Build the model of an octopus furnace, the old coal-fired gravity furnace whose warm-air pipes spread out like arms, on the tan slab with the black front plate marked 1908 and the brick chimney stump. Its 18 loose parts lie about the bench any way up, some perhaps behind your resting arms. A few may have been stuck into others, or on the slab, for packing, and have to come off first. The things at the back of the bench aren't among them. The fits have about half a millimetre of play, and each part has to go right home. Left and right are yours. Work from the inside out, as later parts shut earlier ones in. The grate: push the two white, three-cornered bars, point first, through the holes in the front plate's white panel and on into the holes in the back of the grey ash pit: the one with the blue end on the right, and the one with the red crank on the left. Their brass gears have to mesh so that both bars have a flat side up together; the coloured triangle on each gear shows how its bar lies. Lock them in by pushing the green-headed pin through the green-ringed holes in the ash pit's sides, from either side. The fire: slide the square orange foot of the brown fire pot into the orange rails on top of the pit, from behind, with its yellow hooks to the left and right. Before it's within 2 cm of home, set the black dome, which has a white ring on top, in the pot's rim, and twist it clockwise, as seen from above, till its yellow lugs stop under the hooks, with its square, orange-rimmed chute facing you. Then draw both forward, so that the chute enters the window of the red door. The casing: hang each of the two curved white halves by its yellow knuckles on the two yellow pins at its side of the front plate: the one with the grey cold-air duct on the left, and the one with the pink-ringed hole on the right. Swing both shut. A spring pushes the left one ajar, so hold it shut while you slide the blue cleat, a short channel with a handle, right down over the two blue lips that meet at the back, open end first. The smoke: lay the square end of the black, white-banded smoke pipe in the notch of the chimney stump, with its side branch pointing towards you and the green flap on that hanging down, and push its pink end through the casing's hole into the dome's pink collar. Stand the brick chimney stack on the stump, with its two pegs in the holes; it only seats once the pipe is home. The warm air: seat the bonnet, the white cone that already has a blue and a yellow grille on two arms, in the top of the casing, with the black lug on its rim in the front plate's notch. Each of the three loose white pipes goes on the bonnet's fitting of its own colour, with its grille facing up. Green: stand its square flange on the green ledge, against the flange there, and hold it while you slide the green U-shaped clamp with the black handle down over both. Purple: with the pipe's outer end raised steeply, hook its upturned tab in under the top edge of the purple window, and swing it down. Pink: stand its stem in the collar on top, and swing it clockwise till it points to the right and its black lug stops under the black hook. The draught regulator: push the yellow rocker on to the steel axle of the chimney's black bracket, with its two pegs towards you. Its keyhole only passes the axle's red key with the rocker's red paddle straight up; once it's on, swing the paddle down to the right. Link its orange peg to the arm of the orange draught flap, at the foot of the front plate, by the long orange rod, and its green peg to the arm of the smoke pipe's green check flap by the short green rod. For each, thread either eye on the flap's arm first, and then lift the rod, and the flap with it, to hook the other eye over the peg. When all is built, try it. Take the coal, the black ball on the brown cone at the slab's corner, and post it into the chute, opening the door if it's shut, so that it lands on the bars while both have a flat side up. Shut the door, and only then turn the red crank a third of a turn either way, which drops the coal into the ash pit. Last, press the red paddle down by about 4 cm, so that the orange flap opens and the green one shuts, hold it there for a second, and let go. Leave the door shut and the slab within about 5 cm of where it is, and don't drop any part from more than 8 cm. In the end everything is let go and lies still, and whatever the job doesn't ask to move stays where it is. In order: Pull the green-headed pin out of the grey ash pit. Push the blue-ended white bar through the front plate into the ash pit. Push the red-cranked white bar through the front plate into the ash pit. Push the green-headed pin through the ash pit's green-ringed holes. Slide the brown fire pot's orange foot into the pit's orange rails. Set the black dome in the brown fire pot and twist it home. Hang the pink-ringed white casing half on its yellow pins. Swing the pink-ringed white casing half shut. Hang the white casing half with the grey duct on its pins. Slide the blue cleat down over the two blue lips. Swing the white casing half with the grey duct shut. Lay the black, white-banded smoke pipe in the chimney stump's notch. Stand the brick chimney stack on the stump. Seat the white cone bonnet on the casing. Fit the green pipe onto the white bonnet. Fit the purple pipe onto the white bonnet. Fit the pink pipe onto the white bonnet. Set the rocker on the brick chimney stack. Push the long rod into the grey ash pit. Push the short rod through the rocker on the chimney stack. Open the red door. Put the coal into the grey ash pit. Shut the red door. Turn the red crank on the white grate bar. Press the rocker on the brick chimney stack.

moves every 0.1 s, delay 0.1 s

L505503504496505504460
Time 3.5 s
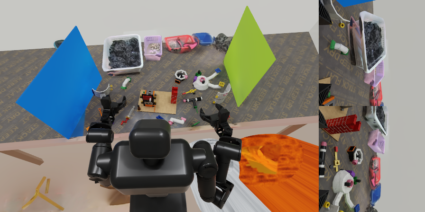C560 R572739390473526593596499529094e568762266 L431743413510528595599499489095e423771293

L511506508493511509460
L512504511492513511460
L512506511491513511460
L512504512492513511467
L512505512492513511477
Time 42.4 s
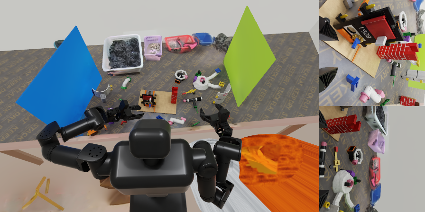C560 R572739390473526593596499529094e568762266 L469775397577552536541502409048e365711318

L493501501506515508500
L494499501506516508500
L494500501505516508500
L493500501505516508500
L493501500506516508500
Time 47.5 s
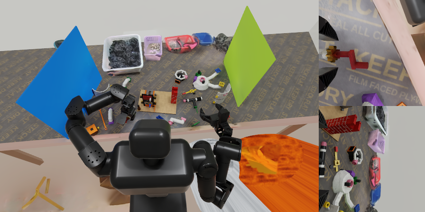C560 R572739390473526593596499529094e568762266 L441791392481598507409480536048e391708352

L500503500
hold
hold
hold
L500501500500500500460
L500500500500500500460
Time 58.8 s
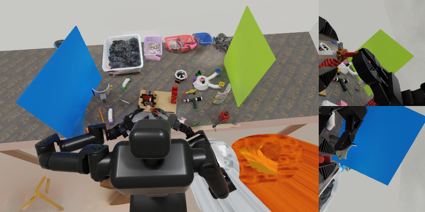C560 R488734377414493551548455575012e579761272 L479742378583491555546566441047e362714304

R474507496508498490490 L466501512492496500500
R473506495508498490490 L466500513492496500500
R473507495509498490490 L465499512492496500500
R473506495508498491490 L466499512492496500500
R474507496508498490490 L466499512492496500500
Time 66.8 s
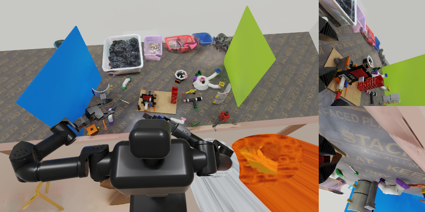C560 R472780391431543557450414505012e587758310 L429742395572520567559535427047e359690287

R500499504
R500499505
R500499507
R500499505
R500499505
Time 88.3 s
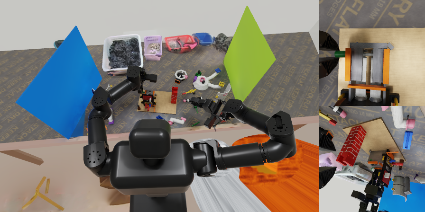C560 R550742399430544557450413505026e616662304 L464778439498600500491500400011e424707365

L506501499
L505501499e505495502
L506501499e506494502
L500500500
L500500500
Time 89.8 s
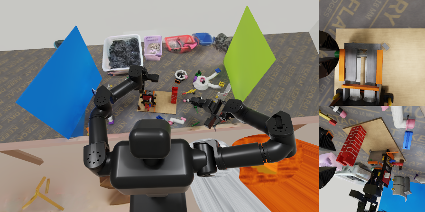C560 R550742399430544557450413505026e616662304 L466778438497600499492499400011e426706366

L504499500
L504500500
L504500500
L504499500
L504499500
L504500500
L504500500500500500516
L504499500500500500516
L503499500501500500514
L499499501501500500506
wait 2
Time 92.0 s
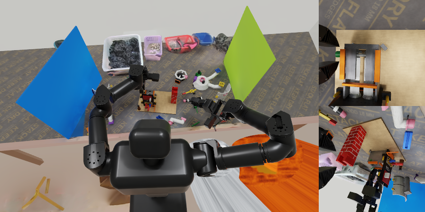C560 R550742399430544557450413505026e616662304 L467774438497600500491500400026e426704366

L501484499
L501483499
L487492494500504501540
L473500489501508503540
L465505486502510505540
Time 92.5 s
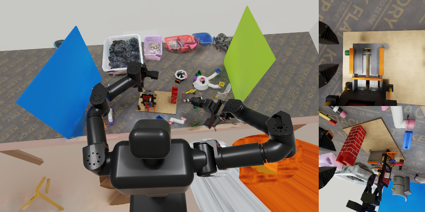C560 R550742399430544557450413505026e616662304 L461768437496600501487500401053e420700365

L480503490501508503524e475492493
L480503490501508502513e476491492
L472503488502509504506
L464505485502510505500
L480504489501507503500
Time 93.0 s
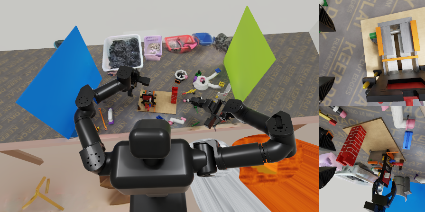C560 R550742399430544557450413505026e616662304 L447770432490599506471503404078e403698360

L480503490501507503500
L474504488502510503500
L465505486502510504500
L478504490501506503500
L481504487501506503500
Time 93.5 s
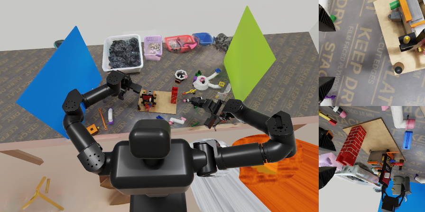C560 R550742399430544557450413505026e616662304 L435771428486598510459504409078e391697353

L476504482502509503500
L469505478501510503500
L482503486500506502500
L486503483501505502500
L483503475501507503500
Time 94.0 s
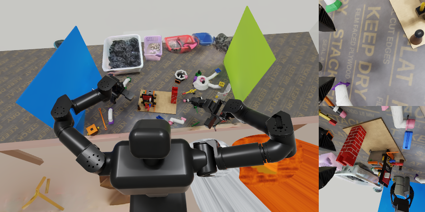C560 R550742399430544557450413505026e616662304 L423772421483597515448505415078e381696344

L478505468501507503500
L488503479500505502500
L489503478500505501500
L485502473501506502500
L481504467501506502500
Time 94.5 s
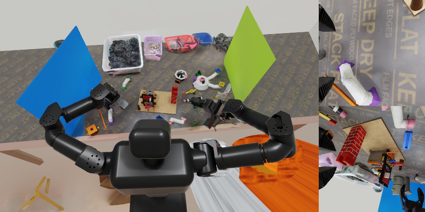C560 R550742399430544557450413505026e616662304 L414773409481596520440504420078e372696333

L490503478500505501500
L489503478500504502500
L485502473501506502500
L482504467500506502500
L489503479500504501500
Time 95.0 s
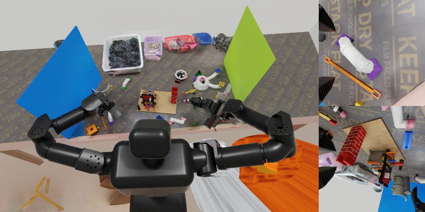C560 R550742399430544557450413505026e616662304 L405774396479595523432503426078e364697317

L490503479501505501500
L485502473501506502500
L482504466500506503500
L490503479501504502500
L490503479501504501500
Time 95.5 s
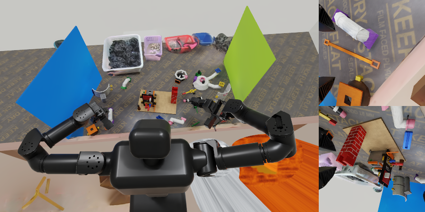C560 R550742399430544556450413505026e616662304 L397775384478594527426502433078e360699300

L485503473501506502500
L482504469500506502500
L490503478500504501500
L492501483500503501500
L492501483500504501500e503494478
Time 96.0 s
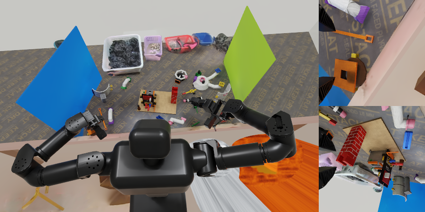C560 R550742399430544556450413505026e616662304 L390776373477592531421501439078e360701284

L491502484500503501500e503493479
L493503486500503501500
L496502489
L497501491
L497501493500502501500
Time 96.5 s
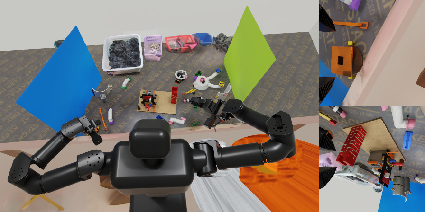C560 R550742399430544556450413505026e616662304 L386776367478592533418500442078e361700275

L497501493
L497502492
L497502492500502500500
L499501495
L501500498
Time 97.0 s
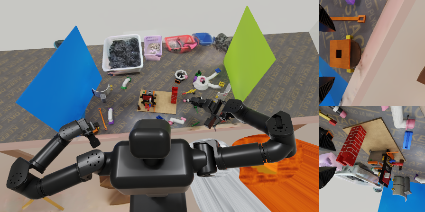C560 R550742399430544556450413505026e616662304 L383777364477591534417500444078e362699271

L502501499
L502501499
L501501499
L501501499
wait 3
L498509504
L496516507
L495518506499499501500
L496513504
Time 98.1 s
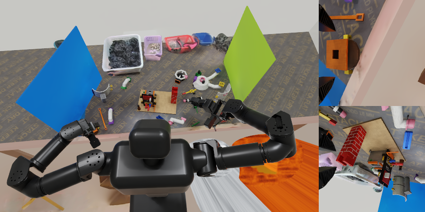C560 R550742399430544556450413505026e616662304 L383781366477591534417499445078e361700273

L497511503
L496509503
L497509503
L498507503
L498507502
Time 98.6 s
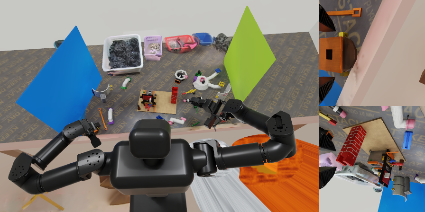C560 R550742399430544556450413505026e616662304 L382785367477591533417499445078e361700276

L497507502
L497507502
L498505502
L499502501
hold
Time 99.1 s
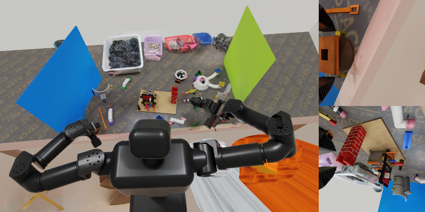C560 R550742399430544556450413505026e616662304 L381788368477591533417499445078e360700278

hold
hold
L499501500500500500460
L499501500500500500460
L499500500500500500460
L500500500500500500460
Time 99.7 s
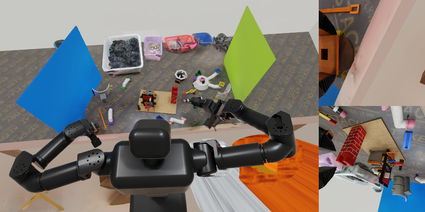C560 R550742399430544556450413505026e616662304 L381788368477591533417499445061e360700278

L500500500500500500460
L500500500500500500460
hold
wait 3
R496499501495501502540 L504486501500499498490
R492498501489501504540 L509472501501498496490
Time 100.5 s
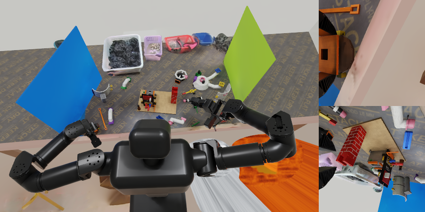C560 R549743398430544556451413507031e616662304 L381787368477592533417499444060e360700277

R492497502489501504540 L509466505503498496460
R491497503487502505534 L518474508504496491460
R488497502484502506523 L527481512504494485460
R487496502483502506513 L531483513505494483490
R487496502483502506505 L531483513505494483490
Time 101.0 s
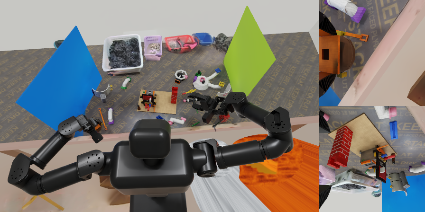C560 R544741399427550546460414530086e616664309 L391776371492594534423516438060e361700275

R488497502483501506500 L531484512505493483490e500496499
R488498503483501506500 L531484512505493484490e500495500
R488498503483502506500 L531485510504494484490
R488498502482502506500 L532485510504494483490
R488498501482502506500 L532484511504493483490
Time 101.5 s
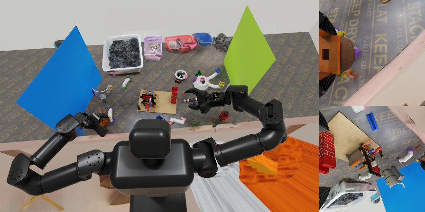C560 R537739400421553531473425561088e613664319 L409767377519589542443544431060e361700275

R488498502482502505500 L532485511504494483490
R488498501482501505500 L532485511504494483490
R488498502483501506500e493504517 L533485510504494483490
R488499502483502506500e494506515 L534484510504494483490
R487498501482502506500 L534484510504494483490
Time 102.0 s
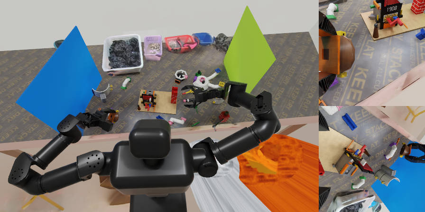C560 R531737401416552518482444581088e608664328 L424761382537578550466561429060e361701276

R487498501482501506500 L533484510504494484490e498497508
R488498501483502506500 L533485510504494484490e498496510
R488498501483502506500 L533486509504495483490
R487498500482501505500 L533486509504495483490
R487499501482501505500 L533486509504494483490
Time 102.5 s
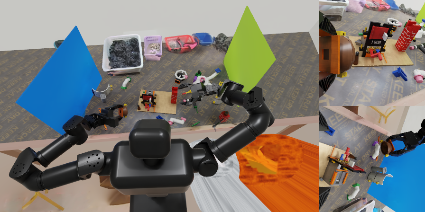C560 R524735401410544505491471595088e605665335 L441753387553560560496572431060e360700281

R487497501482502506500e497508508 L534485509504494483490
R487498501482502506500e499509507 L534485508503494483490
R486496501483502507500 L534485509504495484490
R486497501483502506500 L534485509504495484490
R487497501482501506500 L533486508503495483490
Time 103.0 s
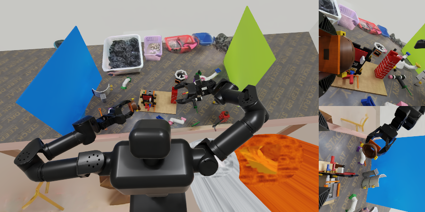C560 R518733402406533496496502600088e602668340 L457745393560538570528573437060e359701292

R487496501482501506500 L534485508504494483490
R487497501482502506500 L533486509504494483490
R487497501483502506500 L533488508503495484490
R487497501483502506500 L532488509503495484490
R487497502482501506500 L533487509503495483490e517518545
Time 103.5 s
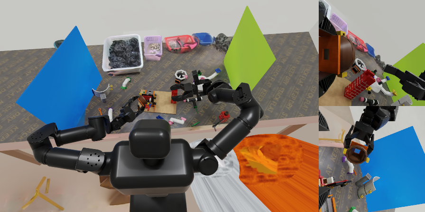C560 R511730403402519490497533594088e599670345 L474737397559514579557563447060e363702313

R487497501483501506500 L531487510503494483490e520523542
R492499501490501503500e500507503 L519492505502497489490
R494499500491501502500e501506502 L517493504502498492490
R494497502490501504500 L515491507502496491490
R493497501491501504500 L519491505502497490490
